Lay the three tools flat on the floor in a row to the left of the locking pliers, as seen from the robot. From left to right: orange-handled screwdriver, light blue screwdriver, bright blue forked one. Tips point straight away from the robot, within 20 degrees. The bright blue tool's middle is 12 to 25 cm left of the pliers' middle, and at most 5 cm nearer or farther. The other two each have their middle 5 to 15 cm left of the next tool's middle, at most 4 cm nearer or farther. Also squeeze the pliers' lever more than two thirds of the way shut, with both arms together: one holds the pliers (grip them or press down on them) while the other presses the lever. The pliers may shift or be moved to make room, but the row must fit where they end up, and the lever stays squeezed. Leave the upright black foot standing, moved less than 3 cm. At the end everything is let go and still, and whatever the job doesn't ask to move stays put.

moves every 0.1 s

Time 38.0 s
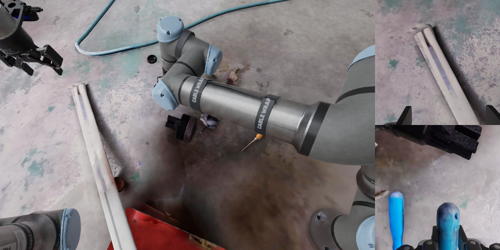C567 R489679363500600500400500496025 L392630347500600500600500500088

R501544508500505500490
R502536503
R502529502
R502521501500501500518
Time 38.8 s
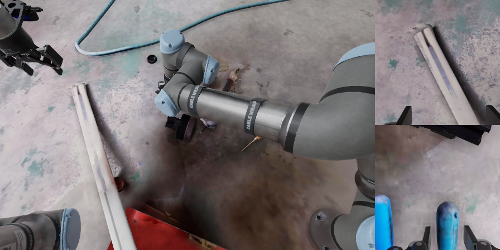C567 R489690364500600500400500499043 L392630347500600500600500500088

R501504500
R501503500
R501502500
R501502500
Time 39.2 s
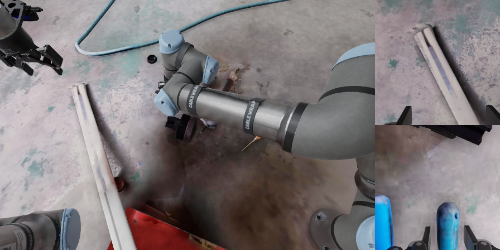C567 R489691364500600500400500499043 L392630347500600500600500500088

R501502500
R501502500
hold
R501494500
R501487500
R506472501500498500500
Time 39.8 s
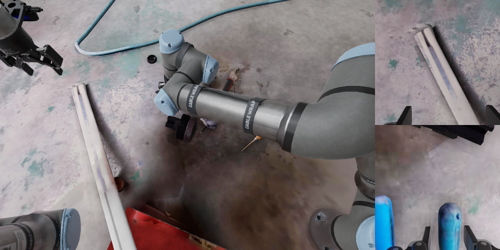C567 R490690364501600499400501499043 L392630347500600500600500500088

R510458502501497501500
R529453506501488501500
R546454509501480501500
R568463512500468500500
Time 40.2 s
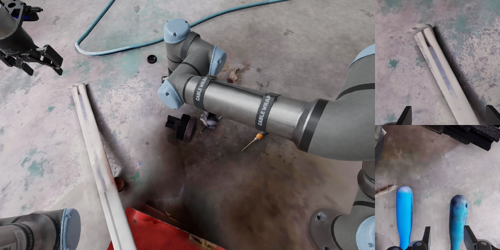C567 R495681365500600500400500490043 L392630347500600500600500500088

R583472515500458500500
R592481516500449500500
R597488516500443500500
R597492511500439501500
